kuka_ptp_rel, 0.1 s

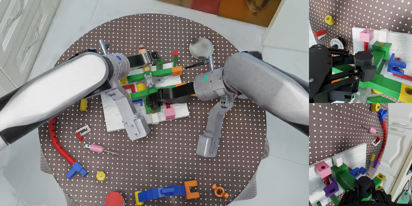R joints 88 34 -112 -77 -34 -43 1, 448 11 125, -3 72 -70, -20 68 70, 24. L joints -68 33 79 -86 40 -9 -51, 547 45 125, 47 -35 -81, -23 84 -50, 30. Camera 123 -6 1075, 32 2 -95, 6 -100 0

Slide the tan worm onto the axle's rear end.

R: GRIP(0.0)
L: PTP_REL {A1 -0.05, A2 -0.02, A3 0.01, A4 -0.16, A5 0.07, A6 0.44, A7 -0.24}
L: GRIP(44.3)
